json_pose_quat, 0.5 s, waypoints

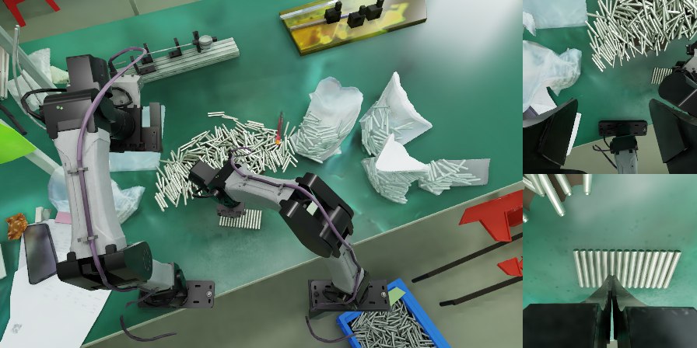R 222 84 30, 25 -2 -97, -9 -100 0, 0. L 280 274 310, 48 -1 -88, -1 -100 1, 87. Camera -105 -15 913, 46 2 -89, 1 -100 -2
{"right": {"position": [0.222, 0.084, 0.030], "rotation": [0.006, 0.991, -0.044, 0.129], "gripper": 0.000}, "left": {"position": [0.280, 0.274, 0.310], "rotation": [0.005, 0.969, -0.005, 0.246], "gripper": 0.087}}

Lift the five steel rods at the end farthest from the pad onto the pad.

{"right": {"position": [0.225, 0.089, 0.026], "rotation": [0.000, 0.990, -0.045, 0.132]}}
